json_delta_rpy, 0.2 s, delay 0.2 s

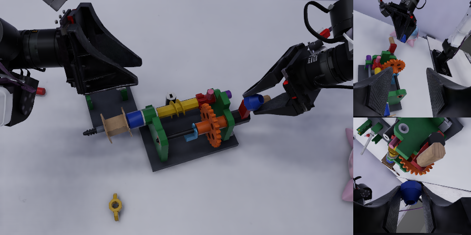R 326 -161 171, 17 60 -78, -60 -57 -56, 30. L 331 54 255, 0 -99 10, -90 4 44, 52. Camera 3 12 706, 47 -5 -88, -1 -100 5

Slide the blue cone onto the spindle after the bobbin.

{"right": {"position": {"x": 7.3, "y": 25.9, "z": 12.8}, "rotation": {"roll": 4.6, "pitch": -0.3, "yaw": 2.8}, "grip": 0.00}, "left": {"position": {"x": 0.3, "y": -0.1, "z": -0.6}, "rotation": {"roll": -0.1, "pitch": 0.1, "yaw": -0.1}, "grip": 0.58}}
